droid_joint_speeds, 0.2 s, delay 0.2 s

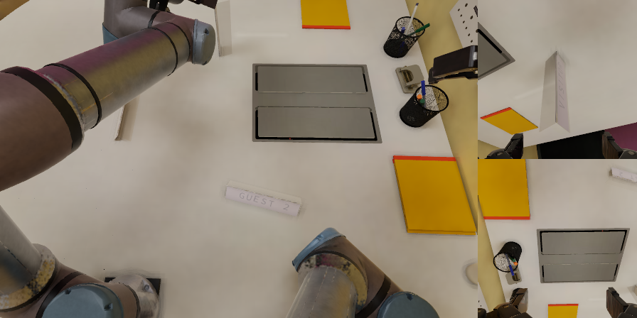R joints 46 -126 111 -94 -70 -40, 374 -332 412, 46 3 -89, 0 100 4, 88. L joints 71 -67 95 -163 -97 9, 760 127 258, 62 -34 -70, 49 87 1, 88. Camera 76 2 765, 39 2 -92, 2 -100 -1

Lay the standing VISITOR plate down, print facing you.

[0.00, 0.00, 0.00, 0.00, 0.00, 0.00, 0.00, -0.03, 0.37, -0.27, -0.09, -0.06, 0.09, 0.00]
